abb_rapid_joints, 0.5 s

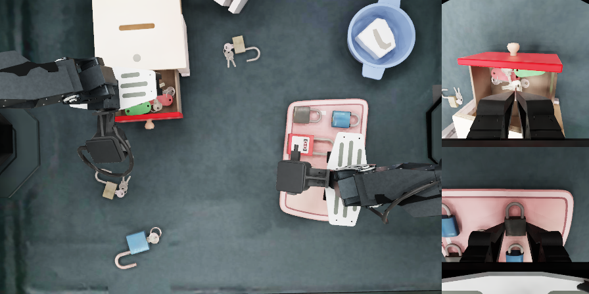R joints 12 0 40 1 50 20, -74 -186 22, 0 1 -100, -100 10 0, 31. L joints 17 -10 43 -5 41 107, 80 159 61, 2 -29 -96, -5 96 -29, 1. Camera -2 16 869, -2 0 -100, -1 -100 0
T_ROB_R: MoveAbsJ [12.0,0.3,40.0,0.5,49.5,19.6], vmax, fine, tool0;
T_ROB_R: g_MoveTo 30.5;
T_ROB_L: MoveAbsJ [16.6,-10.1,42.8,-4.8,41.3,106.5], vmax, fine, tool0;
T_ROB_L: g_MoveTo 1.1;

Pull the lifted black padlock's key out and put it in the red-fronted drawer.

T_ROB_R: g_MoveTo 0.0;
T_ROB_L: MoveAbsJ [16.7,-9.6,42.9,-4.7,41.5,106.6], vmax, fine, tool0;
T_ROB_L: g_MoveTo 0.0;
